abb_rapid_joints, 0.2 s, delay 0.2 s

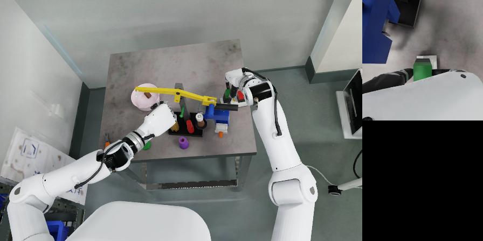R joints -76 -16 36 -57 45 1 58, 646 -131 99, -8 44 -90, 98 19 1, 24, tips -39 127 189, -45 170 207, -50 121 152, -70 125 143, -91 130 136. L joints -69 41 -68 -109 -72 0 -34, 538 102 102, 57 13 -81, 44 -88 17, 24, tips 22 98 202, 22 159 213, 33 118 159, 55 122 155, 77 127 151. Camera 123 -129 908, 44 18 -88, 9 -98 -15
T_ROB_R: MoveAbsJ [-75.7,-15.6,36.3,-56.6,45.5,1.4,57.9], vmax, fine, tool0;
T_ROB_R: g_MoveTo 24.1;
T_ROB_R: Set_thumb [-38.7,126.8,188.8];
T_ROB_R: Set_index [-45.0,170.0,207.5];
T_ROB_R: Set_middle [-50.0,121.4,151.9];
T_ROB_R: Set_ring [-70.3,125.1,143.3];
T_ROB_R: Set_little [-91.0,130.4,135.8];
T_ROB_L: MoveAbsJ [-68.6,41.5,-68.5,-109.3,-72.2,0.1,-34.5], vmax, fine, tool0;
T_ROB_L: g_MoveTo 24.2;
T_ROB_L: Set_thumb [21.6,98.3,201.6];
T_ROB_L: Set_index [22.3,158.8,213.2];
T_ROB_L: Set_middle [33.0,118.1,159.2];
T_ROB_L: Set_ring [54.8,121.7,154.6];
T_ROB_L: Set_little [76.7,126.8,151.0];

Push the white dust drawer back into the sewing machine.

T_ROB_R: MoveAbsJ [-70.7,-19.7,30.6,-60.0,39.4,0.5,56.5], vmax, fine, tool0;
T_ROB_R: g_MoveTo 0.0;
T_ROB_R: Set_thumb [-38.8,126.7,188.8];
T_ROB_R: Set_index [-45.0,170.1,207.5];
T_ROB_L: MoveAbsJ [-66.7,37.9,-70.9,-116.9,-81.2,0.5,-41.1], vmax, fine, tool0;
T_ROB_L: g_MoveTo 29.6;
T_ROB_L: Set_thumb [21.6,98.9,201.5];
T_ROB_L: Set_index [22.3,158.2,213.1];
